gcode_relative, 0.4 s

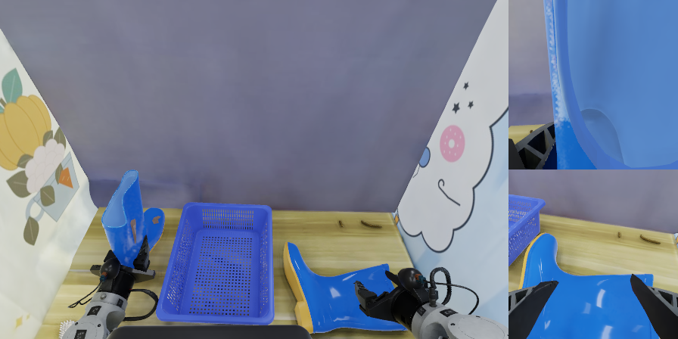R 360 -308 165, 78 19 -59, 24 -97 1, 82. L 485 264 126, 100 -6 -1, -6 -100 0, 43. Camera 25 -23 785, 75 -2 -67, 0 -100 3

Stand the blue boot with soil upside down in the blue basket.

T2 G91 G1 X-0.7 Y0.0 Z-0.2 A0.0 B0.0 C0.0 S0.0
